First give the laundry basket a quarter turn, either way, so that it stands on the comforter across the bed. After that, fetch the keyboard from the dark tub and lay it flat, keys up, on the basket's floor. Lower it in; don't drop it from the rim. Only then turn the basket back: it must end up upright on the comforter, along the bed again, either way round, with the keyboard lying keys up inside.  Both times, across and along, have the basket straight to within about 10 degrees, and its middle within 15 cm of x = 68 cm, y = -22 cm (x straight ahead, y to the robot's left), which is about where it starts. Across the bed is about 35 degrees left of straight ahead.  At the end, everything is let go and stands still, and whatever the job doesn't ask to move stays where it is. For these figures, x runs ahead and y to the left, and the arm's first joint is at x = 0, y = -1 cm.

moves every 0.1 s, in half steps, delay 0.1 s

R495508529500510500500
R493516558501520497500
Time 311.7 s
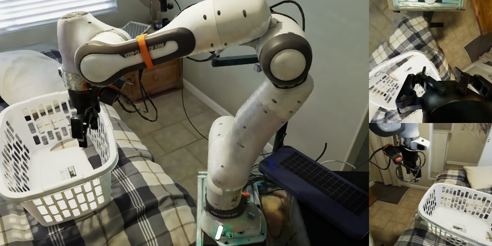C537 R431648426495599491491491401084e553573419

R493516558501520497500
R488520574503526497500
R485520584504530499500
R483522597506534498500
R482522604506536498500
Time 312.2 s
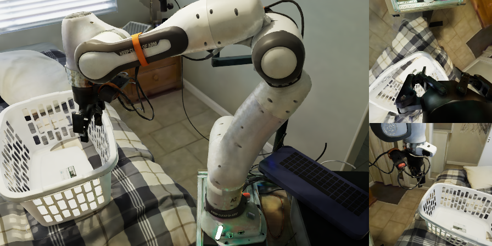C537 R430651435495599490480490403084e551572418

R482522606505536496500
R480520607507536495500
R481512583505528496500
R481512583505528496500
R478512588507530495500
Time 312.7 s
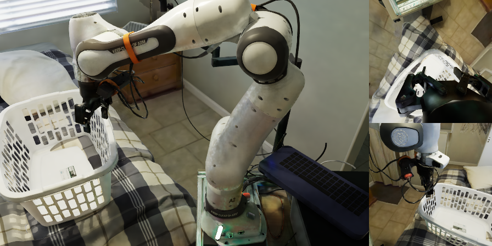C537 R429656453495600492459491409084e544570419

R478514601507534495500
R482510583507528495500
R481512585505528496500
R481514590505530496500
R479516603507534495500
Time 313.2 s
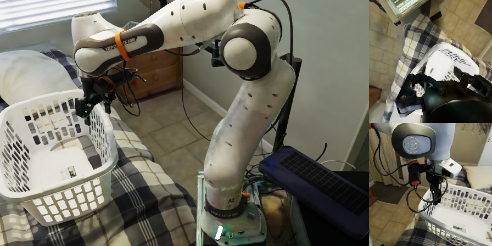C537 R427659465496600494446492416084e538570421

R483512584507528495500
R482514587506528494500
R481514591504530494500
R479516603505534496500
R482512587505528496500
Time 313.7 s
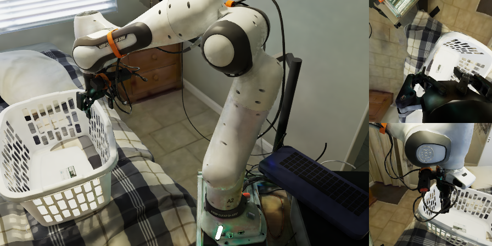C537 R425663480496600496431494428084e529569424

R482516587505528496500
R479518590504530494500
R478522599504534494500
R481516583505528496500
R480526581503528497500
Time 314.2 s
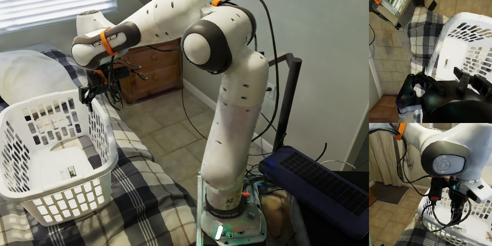C537 R424667495498600498419497441084e520570429

R479532579503528497500
R479534579503528497500
R480532571501524497500
R480534552500518500500
R482534532500512500500
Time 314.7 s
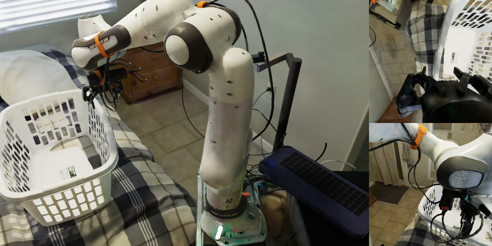C537 R423673507500600500412500452084e511573433

R484532521501510502500
R486526514499508503500
R489520510499506503500
R491518510499506503500
R493516509499506503500
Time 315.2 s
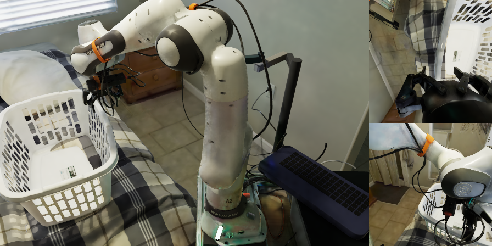C537 R421680510501600500411501455084e506574436

R493518509499506503500
R494518508499506503500
R496512506499506503500
R496506506
R495502504
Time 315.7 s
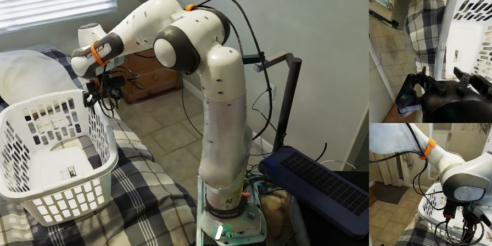C537 R421683511502600500410502456084e505575436

R495500504499504504500
R495500504499504504500
R497500503
hold
hold
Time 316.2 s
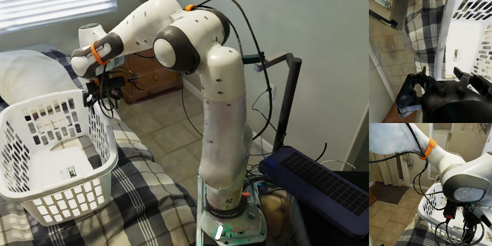C537 R420683511501600500410500457084e505575437

hold
hold
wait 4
R496518501
R493538505
R492554507
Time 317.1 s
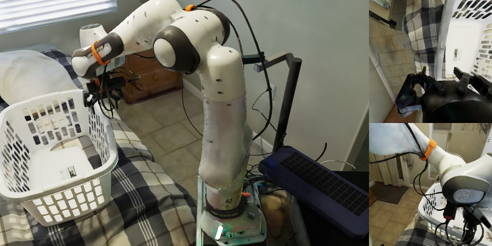C537 R420684512500600500409500458084e504575437

R491560510
R491556510
R491542510
R492532507
R494524506
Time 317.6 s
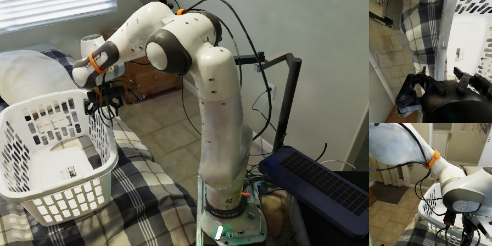C537 R419694513500600500409500459084e500578439

R494518506
R494518506
R494518506500494500500
R494520506500494500500
R494516506498494501500
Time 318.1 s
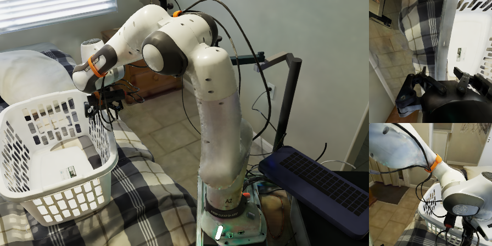C537 R418697513500600500408500460084e497579440

R495510504498494501460
R495504504498492501460
R495500504500492500460
R495500504500492500460
R494500502500494500460
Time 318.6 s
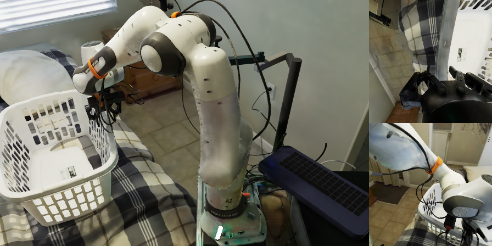C537 R418699513500600500409500460056e496580440

R495500504498494501460
R495500504500496500460
R499500504500498500467
R502500506499500498467
R501500504499500498468
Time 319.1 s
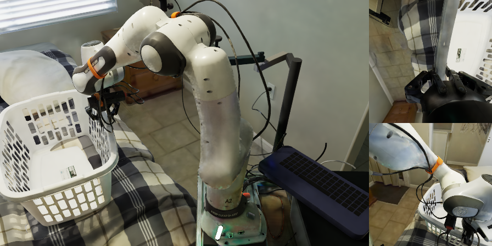C537 R418699513500600500410500457032e496580441

hold
hold
hold
hold
hold
hold
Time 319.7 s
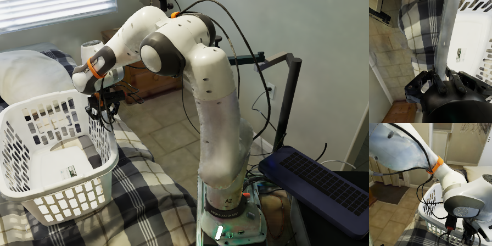C537 R418699514500600500410500457032e496580441

hold
hold
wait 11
R512496481500510500490
R522490460500522500490
R532482436500534500490
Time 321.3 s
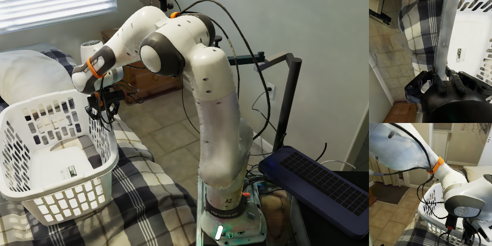C537 R418699513500600499409500459032e497580440

R542474413503542501490
R538472421503534501490
R540472414505536502490
R540474409506538504490
R537480419506532504490
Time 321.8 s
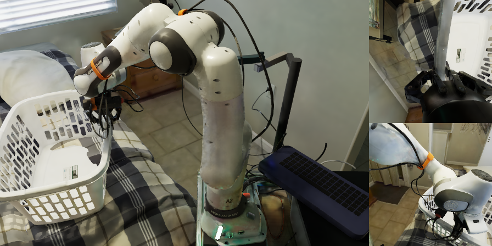C537 R422697504502600498402501479032e502576437

R540486409506536504490
R540492403504538505490
R531496406504532505490
R523498397504532505490
R519498392504534505490
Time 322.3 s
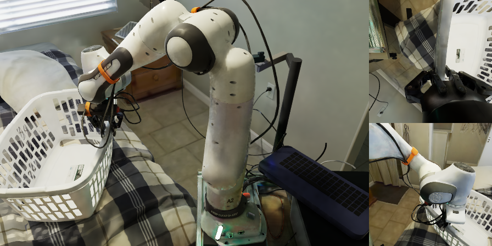C537 R427695490503600498400503506032e512572431

R517500399504530505490
R514500395504534505490
R513502392505536507490
R510502403505530507490
R505502401505534507490
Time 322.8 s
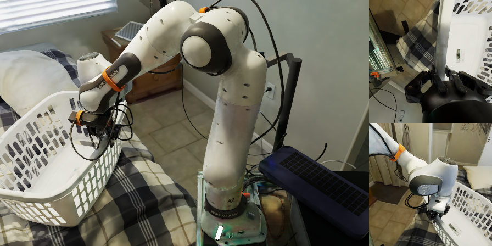C537 R428694473502600498405503530032e518570427

R503502399504538505490
R500502411504532505490
R494502405504534505490
R491502401504538505490
R491502414502532506490
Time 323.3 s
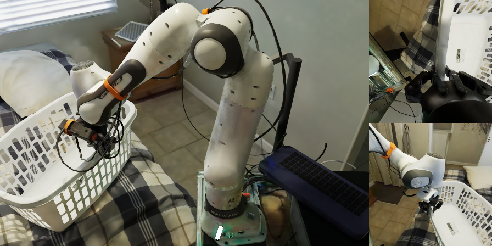C537 R427694461502600499413503549032e522570424

R486502412502536506490
R481500409502538506490
R482500424500534506490
R477504428500534506490
R474506437499532509490
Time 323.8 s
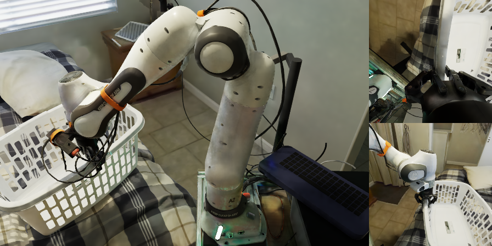C537 R423695446503600500426502568032e522570421

R471508440499532509490
R471508449498528507490
R471508455498526507490
R472506463496522508490
R474506467496520508490
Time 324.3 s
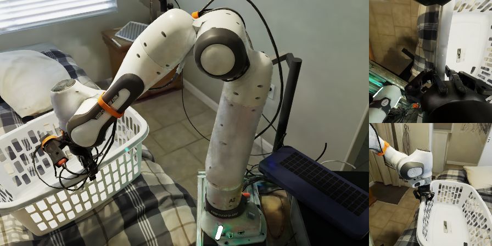C537 R420696437503600502439500580032e520570420

R474506469496518506490
R474504469496516506490
R474506469496516506490
R476506468496516506490
R479506471496512506490
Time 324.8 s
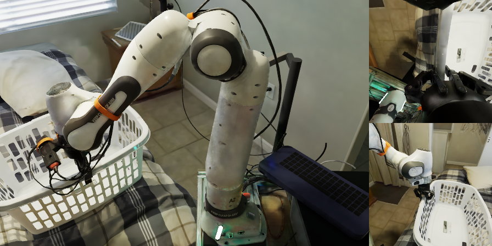C537 R417697434502600502446500584032e518570420

R485504476496508506490
R486504479496506506490
R489502481496506506490
R489502481496504506490
R490502482496504506490
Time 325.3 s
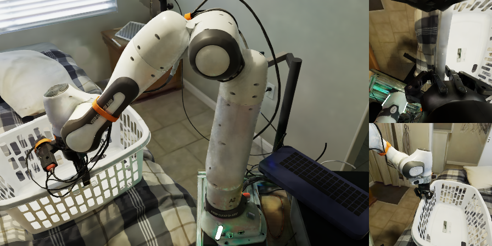C537 R417697433502600502449500586032e517570420

R490502482496504506490
R491502486498502505490
R494502489
R497502492
R501500496
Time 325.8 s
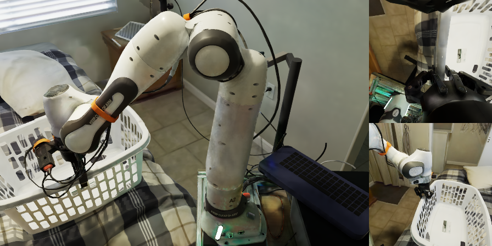C537 R415697431501600500452500588032e516570420

hold
hold
hold
hold
hold
R501496502500496500540
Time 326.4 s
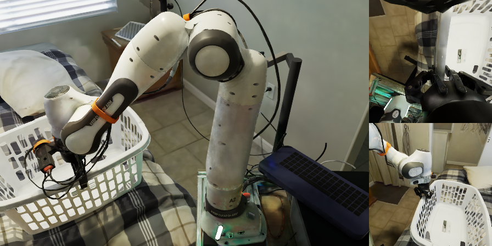C537 R415698431500600500452500588032e516570420

R501496502500496500540
R503472503500496500540
R503450508500496500540
R509412518497496497535
R516384526494494494526
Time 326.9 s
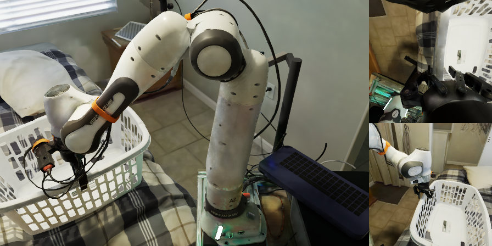C537 R415695430499600499450500587063e518570420

R524356545490490491516
R531342559485486488507
R540338573482484485500
R546342581479482484500
R550348586479482482500
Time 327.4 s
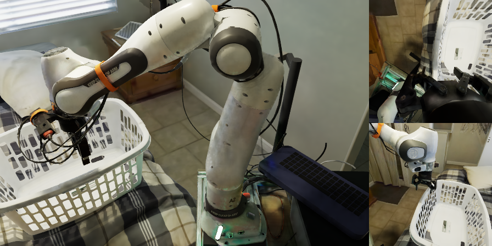C537 R419671436504600491444509582084e529569419

R553356590478482480500
R556360593479482478500
R559364596479482478500
R562366597481484475500
R563370601481486475500
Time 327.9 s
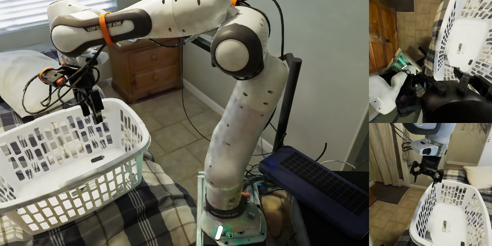C537 R431645449515597479436525572084e531569421

R566376604482488474500
R569378607484488474500
R576380609486492473500
R582382611489494474500
R590384612491498475500
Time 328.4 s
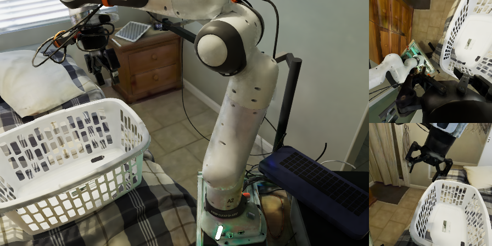C537 R444623463526591468432541561084e526570425

R597386612494500477500
R572416589499502479500
R577418585502504480500
R589414583502508480500
R610406589502512482500
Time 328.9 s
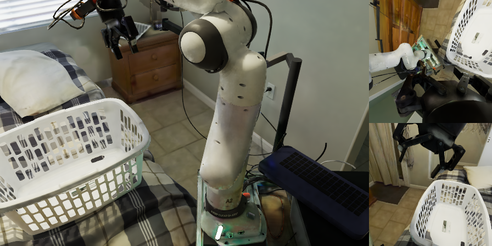C537 R458606476532587463434549557084e520571430

R626400591503518484500
R595424572505516485500
R584436559506518487500
R577444549506518487500
R585444549506520487500
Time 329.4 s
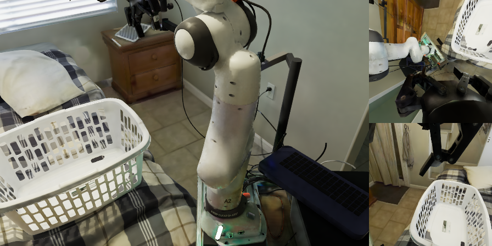C537 R475593486531586460438550560084e519571434

R575452544506518487500
R581452544507520489500
R586452540509522488500
R597450540509526488500
R584456534507522489500
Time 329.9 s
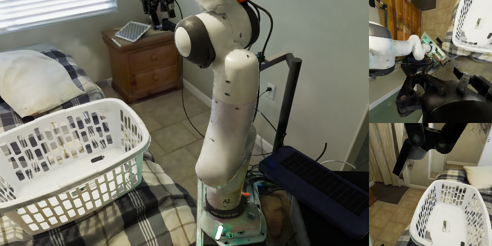C537 R486586491527587459443548566084e520572436

R587458531507524489500
R593458529507528491500
R602456530509530490500
R589462524507526489500
R592462521507528489500
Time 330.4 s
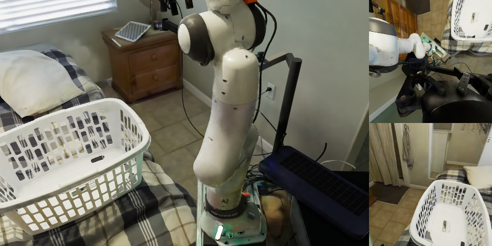C537 R500580496520589459450545574084e523572437

R595464517507530489500
R606464518509534490500
R592468514507530491500
R594472509507530491500
R599472503507532491500
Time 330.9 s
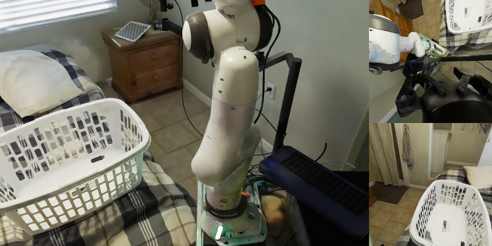C537 R513576499513591461459541582084e526572438

R609472502507536491500
R596476500507532491500
R599480497507532491500
R601484496507534489500
R610486499509536490500
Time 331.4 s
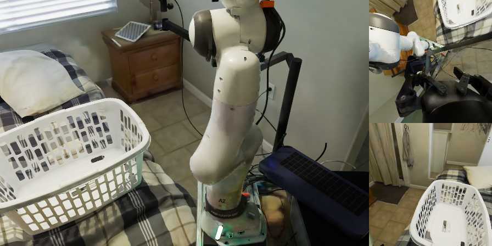C537 R529573499505593463472536589084e530571437

R596488500507532491500
R597494498507532491500
R602498496507534489500
R611504495507536489500
R595506494505532490500
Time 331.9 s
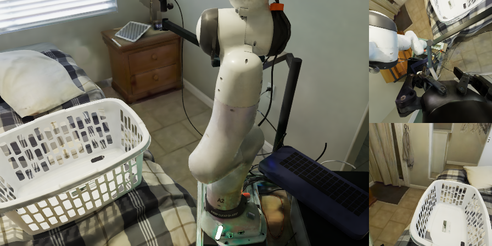C537 R544572499499595467487532594084e535571435

R597512487503532490500
R598518483501534491500
R607524479501538491500
R591520481501534491500
R589526477499532492500
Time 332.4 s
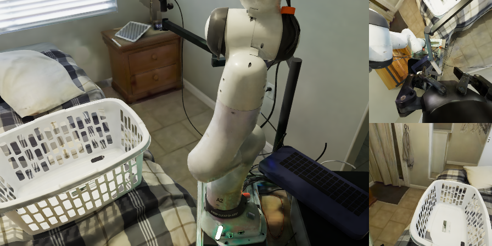C537 R559574497494595471500529596084e539571431

R591532474497532491500
R598540470495534491500
R584534473495530491500
R582540469493530492460
R584544466493530492460
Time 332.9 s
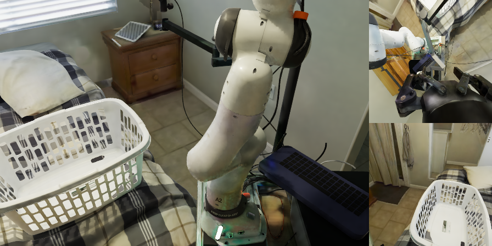C537 R572580494489595471511530595083e544571426

R590550462491530493460
R577542466491526493460
R576546463489526493460
R576550458489526493460
R581558454487526494460
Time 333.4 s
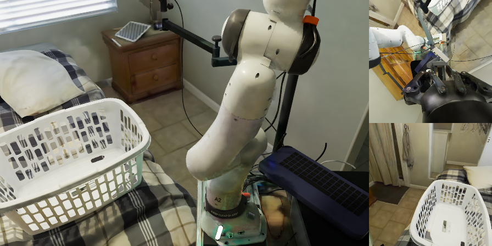C537 R584588489483594470520533592037e548571421

R571548460489524493467
R569552456489522493478
R570556452489520493487
R575562448487520494500
R564552454488518496500
